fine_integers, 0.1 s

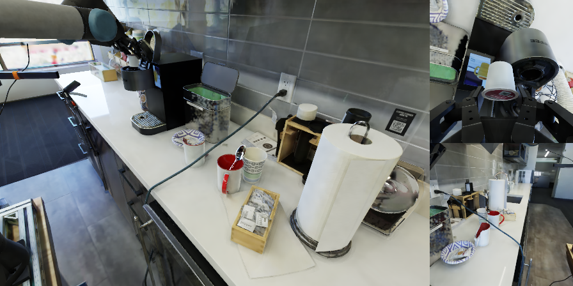R 604 354 370, 58 27 -77, -40 92 2, 46. Camera 228 -579 545, 57 63 -54, 75 -66 2
60379,35357,36955,-4931,24043,2049,4640

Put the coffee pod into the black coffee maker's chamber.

61498,39437,39554,-5121,23076,2118,643
